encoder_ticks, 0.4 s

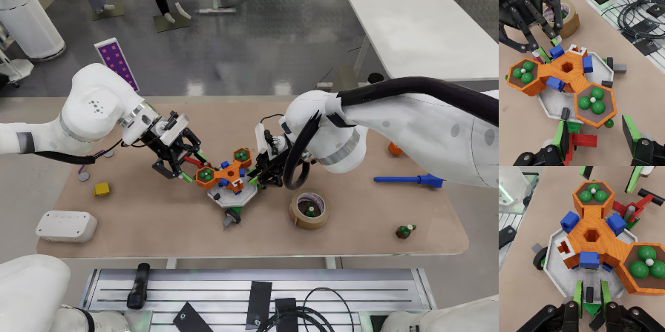R joints 15 -1 22 -137 70 139 -114, 381 2 84, -9 71 -70, 99 12 0, 25. L joints -95 -37 78 -139 -12 126 103, 385 156 118, -32 -64 -70, -89 45 0, 68. Camera -10 -1 721, 56 2 -83, 0 -100 -2
2217,2036,2296,486,2843,3633,751,25,961,1633,2937,471,1915,3481,3222,68

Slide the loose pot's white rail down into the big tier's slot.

2217,2036,2296,486,2843,3633,751,25,1197,1624,2798,434,1979,3499,3136,68
